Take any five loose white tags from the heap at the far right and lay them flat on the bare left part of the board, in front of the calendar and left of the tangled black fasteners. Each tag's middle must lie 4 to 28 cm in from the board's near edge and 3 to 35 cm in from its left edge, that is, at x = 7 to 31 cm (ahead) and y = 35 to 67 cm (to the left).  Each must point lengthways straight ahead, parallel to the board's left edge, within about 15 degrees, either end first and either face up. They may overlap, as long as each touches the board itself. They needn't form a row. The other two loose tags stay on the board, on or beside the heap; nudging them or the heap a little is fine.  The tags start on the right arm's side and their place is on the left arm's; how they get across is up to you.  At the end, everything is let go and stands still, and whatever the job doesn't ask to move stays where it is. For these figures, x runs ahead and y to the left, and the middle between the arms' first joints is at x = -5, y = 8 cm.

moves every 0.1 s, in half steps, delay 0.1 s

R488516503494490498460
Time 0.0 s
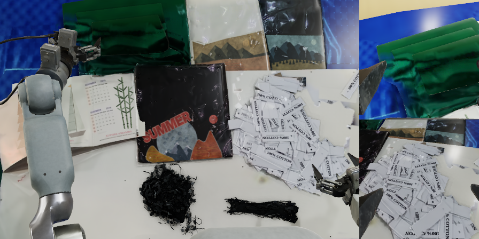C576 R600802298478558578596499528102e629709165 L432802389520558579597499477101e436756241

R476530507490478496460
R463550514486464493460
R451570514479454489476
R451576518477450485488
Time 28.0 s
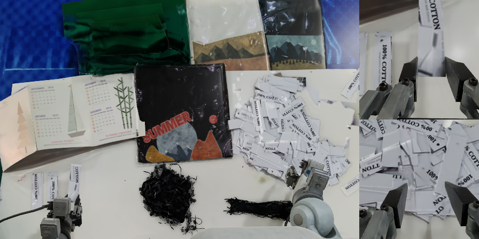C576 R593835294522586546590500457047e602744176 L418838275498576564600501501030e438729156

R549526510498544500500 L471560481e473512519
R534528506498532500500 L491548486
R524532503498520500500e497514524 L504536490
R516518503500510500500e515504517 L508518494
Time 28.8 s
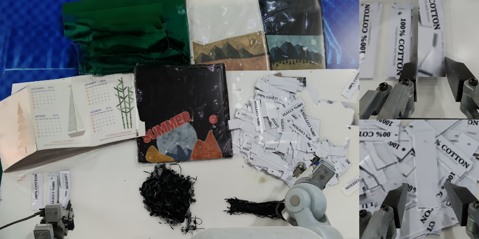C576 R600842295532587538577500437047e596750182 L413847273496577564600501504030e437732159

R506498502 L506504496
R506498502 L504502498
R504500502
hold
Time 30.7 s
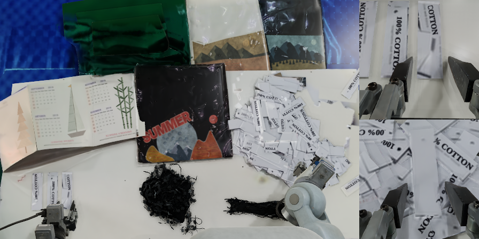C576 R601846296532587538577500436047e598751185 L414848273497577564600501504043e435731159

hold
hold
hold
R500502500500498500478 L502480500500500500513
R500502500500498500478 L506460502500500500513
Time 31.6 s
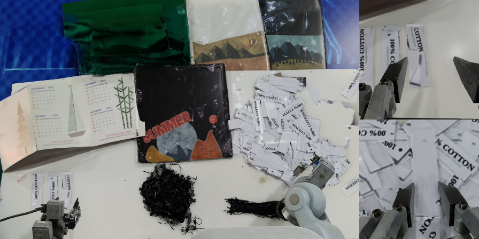C576 R601846296532587538577500436030e599750184 L419835275505577564600501491055e429724156

R460448502500490500506 L559462521500542500500
R436442503502480500500e520486489 L563470521500542498500
R430454501502462500500e554472491 L565476525500542500500
R438466499502448500500 L565480527500542500500
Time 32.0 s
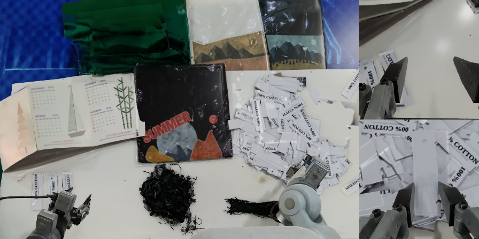C576 R591837296527587541584500445030e602748183 L431828279524577559592501462055e417719161

R444476497500444500500 L569482527500542500500
R442480497500444500500 L567486527500542500500
R442480499502446500500 L571490527500542500500
R440482497502446498500e589454554 L567492527502542500500
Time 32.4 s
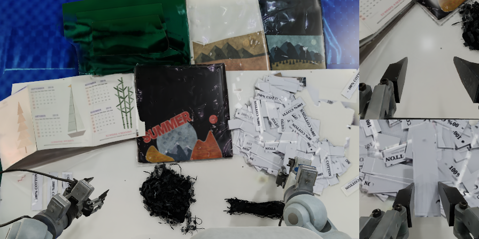C576 R577832295506587549599500487030e620739186 L447824285543577547574501432055e405719173

R438484499500444498500e587456568 L567496523502542500500
R438484501500442500500 L565498523500540500500
R440486501502444500500 L567498523500540500500
R442488501502446500500 L567500525500542500500
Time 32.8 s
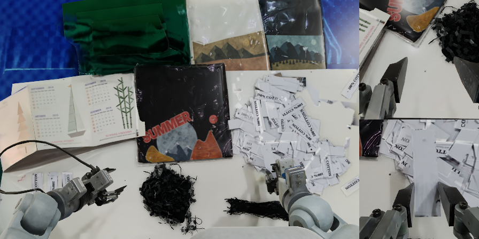C576 R566830294488587548597500523030e633732197 L460824288554577534553501415055e399723186

R438488501502444500500e544472580 L567502523500542500500
R440488503502444500500e538474586 L567502525502542500500
R444492505502444498500 L567502523502540500500
R442492505502446498500 L569504523500540500500
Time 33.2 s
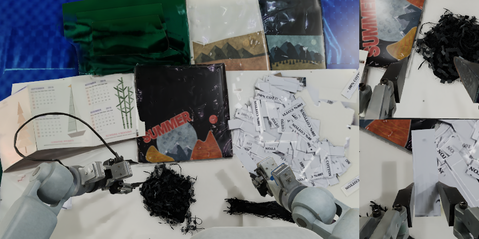C576 R552829293469587540580500561030e640727211 L474824291562577516525501403055e398730202

R444492505502446500500 L571504519500542500500
R444494505502446500500e504494582 L571504521502540500500
R446496509502446498500e496498588 L581508520502534500500
R442494509502444498500 L591510518500528500500
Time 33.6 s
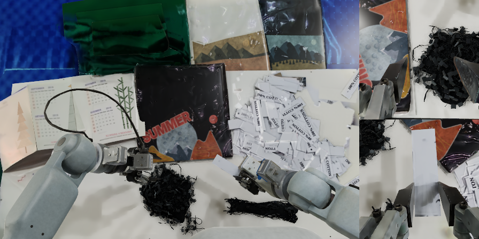C576 R540828291456587524549501587030e641726226 L489825294563577498495501400055e404739218

R448494510502452500500 L593508512500516498500
R456496510502460500500 L583510510
R464500510502474500500 L564510501
R465498512502484500500 L552506500
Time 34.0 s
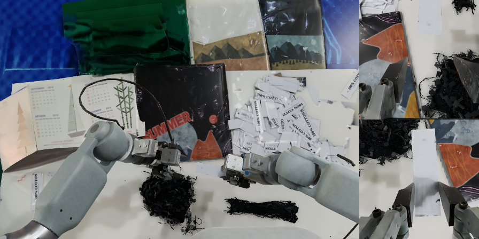C576 R529827291451587509518500598030e638728240 L506828295564577491486501401055e413747227

R482500507502492500500 L532504500
R494498506 L524502501
R504500502 L510502504
L504500504
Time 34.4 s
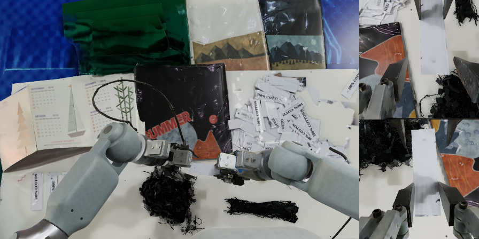C576 R525827292450586507513500599030e635729243 L513828294564577491485501401055e417749228

L498502504
L498502504
L500500504
hold
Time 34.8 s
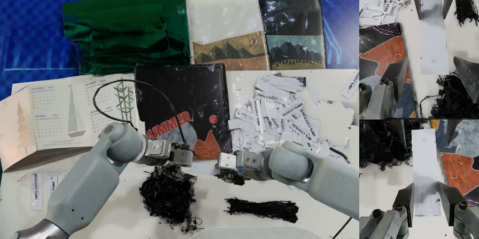C576 R526827292450587507513499599030e635729243 L513828295563577491486501401055e417749228

hold
hold
hold
L498500498500500500470
L498500496500500500470
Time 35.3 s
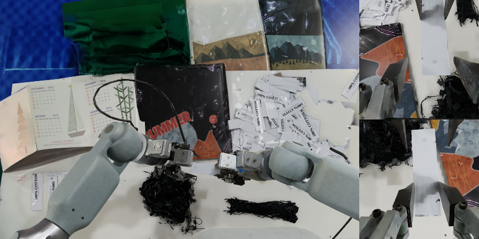C576 R526827292450586507513499599030e636729243 L513828295564577492486501401046e417749228

L498500496500500500479
L498500498500500500494
R498500496 L498498500
hold
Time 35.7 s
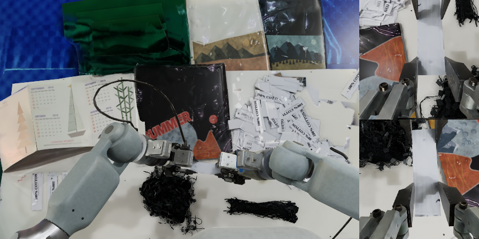C576 R526827293450586508513499599030e636729243 L513828294564577491485501401030e417749228

hold
L498500502500500500506
hold
R500502498498500500518
R500502498498500500518 L498500502
R524494501500500500513 L474498503500494500500
R548486504 L452496502500488500500
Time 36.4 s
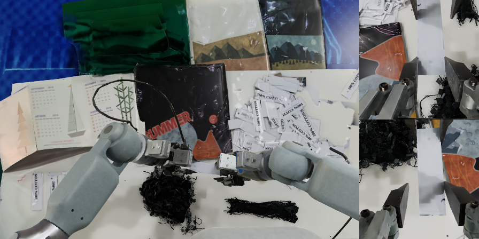C576 R527826292450586506513500599046e638727241 L511828295564577492487501401030e415748225

R590486506502518498500 L422496496500466502500
R616488507500536500500 L409494488500448500500
R626500504500548498500 L401498471498444500500
R619504508502554498500 L404498468498442500500
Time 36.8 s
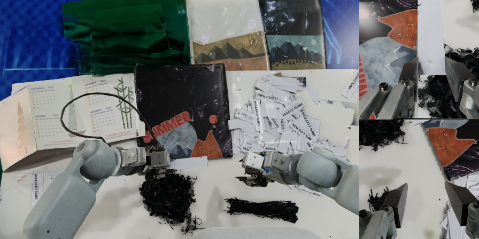C576 R545825293452586515530500595047e645718234 L495827296563577511515502401030e408742212

R612508503500556500500 L404498466498442500500
R616512505500556498500 L404502462496442500500
R616516505500556498500 L402504463498442500500
R616520505500556500500 L406506460498442498500
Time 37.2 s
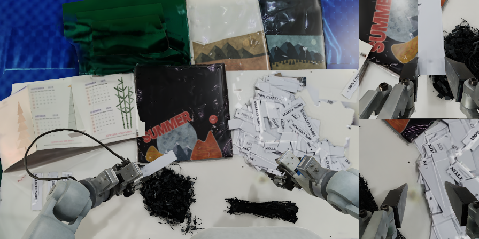C576 R571826295464586536571500571047e652707222 L472827291550577540560502420030e408732184

R620526506500556498500 L408510456498442498500
R622528506498556496500 L406510458498440500500
R618532506500556498500 L408516458498440500500
R617534511500556498500 L408520458498442500500
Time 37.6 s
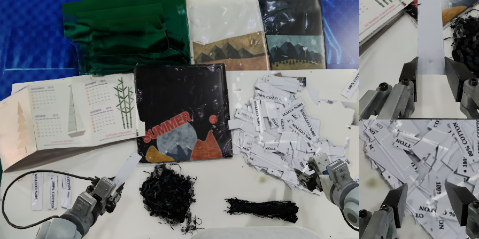C576 R595832297482586547593501536047e653703217 L452829284529577557588502453030e420727165

R600540505500548498500 L410526458498442498500
R583538510502542498500e487534477 L410534458498440498500
R556540503500528498500e485538479 L418546460498448500500
R536536504500514498500 L428556463500456500500
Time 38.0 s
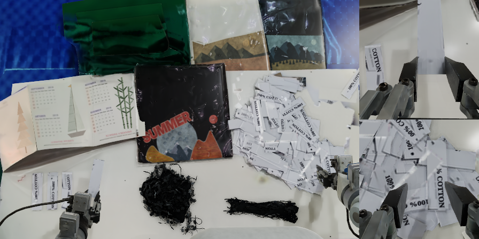C576 R611840297496587550600500507047e652706214 L433835277504577564600501492030e435727155

R520520505 L449562474500476500500
R510504506 L469564481498492498500e481516521
R504498506 L486548491e467508520
R502498506 L498534492
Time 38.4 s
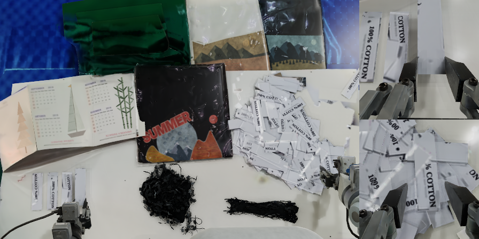C576 R613843297498587549600500505047e650709213 L424846274497577564600501504030e439730156

R502498506 L508518496
R504498506 L506508498
R504498506 L506502498
L506502498
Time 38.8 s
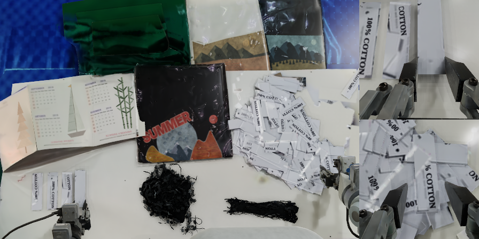C576 R613843298498587550600500505047e650709213 L425848273497577564600501504030e438731157

L504502498
hold
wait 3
R500508498 L500500500500500500514
R498516498 L500500500500500500514
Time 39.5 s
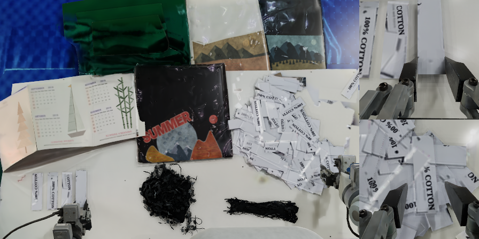C576 R613843298498587550600499504047e650710213 L425848273497577564600500504033e437731158

R498520498 L500500500500500500510
R498518498 Le482494503
R500514500 Le480494503
R500512500
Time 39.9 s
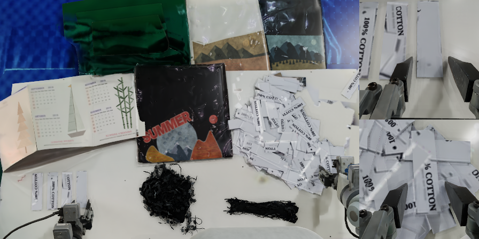C576 R613846298498587550600500504047e649712213 L425848273498577564600500503043e436731158

R500506500
R500506496
R500506494
R500504494
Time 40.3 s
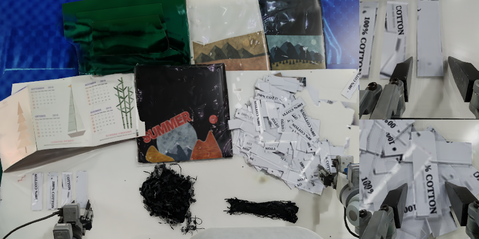C576 R613846299498586550600499504047e649713213 L425848273497577564600500504043e436730158

R500504494
R500504494
R500504494
R500504494
R500504494500500500480 L504474502500502500513
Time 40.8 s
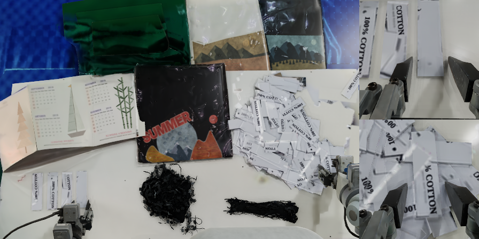C576 R613846299498586550600499504047e649713213 L425848273497577564600500504043e435729157

R500504494500500500480 L506448504500502500513
R500506492498500500486 L523426515502522502508
R500506492 L539418524502542502500
R494488492 L551430530500550500500
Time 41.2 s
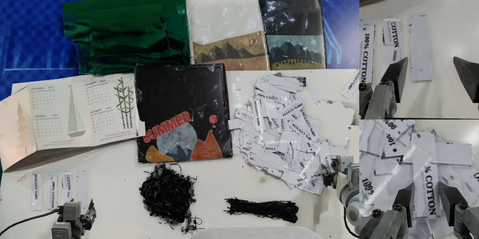C576 R613846299498586551600500504030e649712213 L430836275507577563599501488055e428723157

R488470491 L560444531500552500500
R452450496500494500500 L568458533502552500500
R420440500502490502500 L574470531500552500500
R394448499502470504500 L578476534500552500500
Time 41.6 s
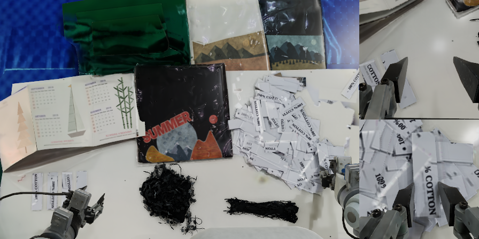C576 R605839297498587549600499507030e650709214 L443827280530577556588500452055e411718165

R390458495502452502500 L578480536502552500500
R394466497502448502500 L578486532502552500500
R394472497500448502500 L576492530502552500500
R394476499500448502500 L578496530500552500500
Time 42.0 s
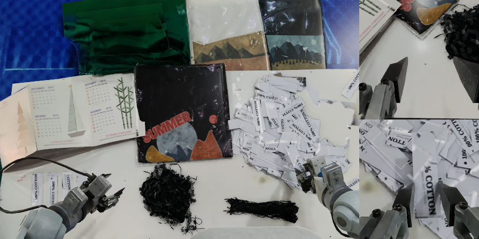C576 R586833295482587545592499539030e651708216 L458824285547577543567501426055e401720179

R390476501502448502500e489528513 L578498532500552500500
R392478501502448502500e485534517 L578498532502552500500
R392480501502448504500 L576500530502550500500
R394482505502448502500 L577504526502550500500
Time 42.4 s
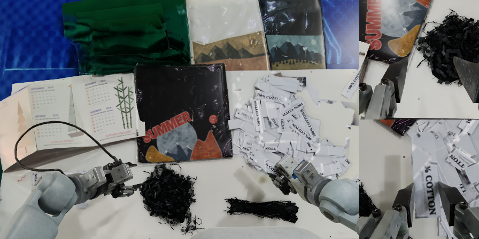C576 R562830293463587533566500575030e648715221 L476825290561577519530500404055e398729202

R394486503502448502500 L581504526502550498500
R392486505502448502500 L587506524500550498500
R396488505502448502500 L587508526500550500500
R406490508502456502500 L595508522502532500500
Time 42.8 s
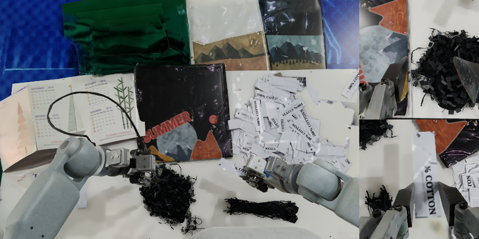C576 R539828291453587516532500595030e642723232 L493826293564577495492500400055e404739219

R422494508502462500500 L599510517502514500500
R440496507502476500500 L584510500500506500500
R456496510502488502500 L566508501
R478498505 L542506502
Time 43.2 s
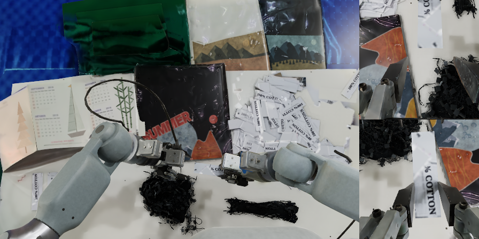C576 R528827292451587508515500599030e637729241 L508828295563577492486501401055e413746228

R492498504 L530502501
L512500503
Re500494510 L504498504
Re500494510 L500500504
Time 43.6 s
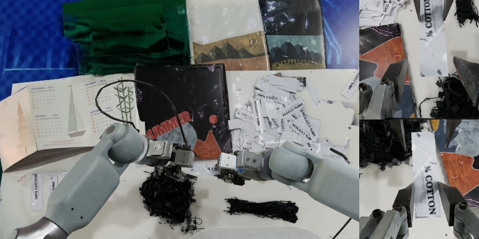C576 R525827292450586507514500599030e635730243 L513829294563577491486501401055e416748229

L500500504
L500500504
L500498504
L502498504
hold
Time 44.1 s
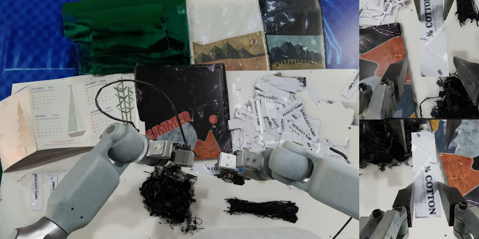C576 R526827292450586507513499599030e636729244 L513829295563577492486501401055e416748229

hold
hold
hold
L502500500500500500471
L502500498500500500471
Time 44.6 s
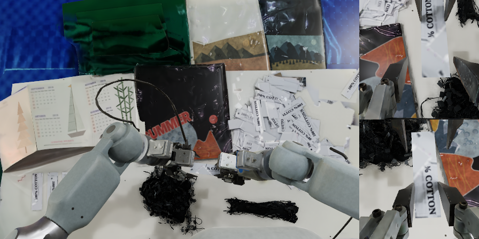C576 R526827292450586507513499599030e636729244 L514829295563577492486501401046e416749230

L502500498500500500480
R500500496 L502500500500500500494
R498500496
R498500496
